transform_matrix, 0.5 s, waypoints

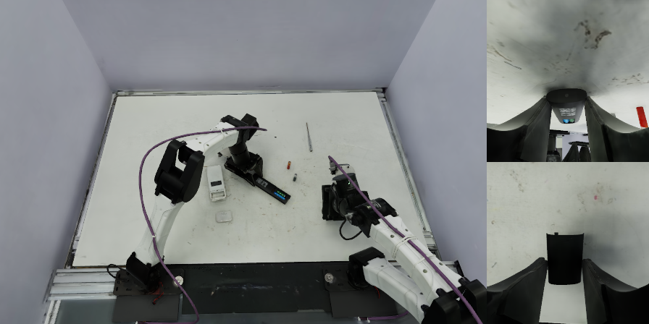R 194 -251 64, 56 4 -83, 3 -100 -3, 38. L 339 -17 14, -14 -20 -97, 78 -62 2, 40. Camera -170 19 950, 52 0 -85, -2 -100 -2
right matrix: 0.826 0.033 0.563 0.194 0.012 -0.999 0.041 -0.251 0.564 -0.028 -0.825 0.064; gripper: 0.038
left matrix: 0.608 0.782 -0.137 0.339 0.756 -0.623 -0.202 -0.017 -0.243 0.019 -0.970 0.014; gripper: 0.040

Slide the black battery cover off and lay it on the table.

right matrix: 0.835 0.002 0.550 0.189 -0.001 -1.000 0.006 -0.260 0.550 -0.005 -0.835 0.030; gripper: 0.032
left matrix: 0.589 0.798 -0.125 0.337 0.780 -0.603 -0.170 -0.014 -0.211 0.003 -0.978 0.012; gripper: 0.025
